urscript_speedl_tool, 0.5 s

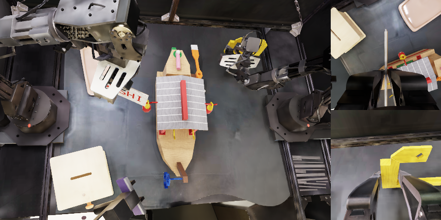R 409 790 551, -5 39 92, 100 3 4, 26. L -4 491 218, -2 100 1, 36 -1 93, 3. Camera 861, 17 93 32, 98 -18 0

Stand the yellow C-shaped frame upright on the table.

speedl(in_tool([0.001, 0.003, -0.002, 0.00, 0.15, 0.01]), a=5) # right
rq_move(255) # right
speedl(in_tool([0.000, 0.000, 0.000, 0.00, 0.00, 0.00]), a=5) # left
rq_move(255) # left
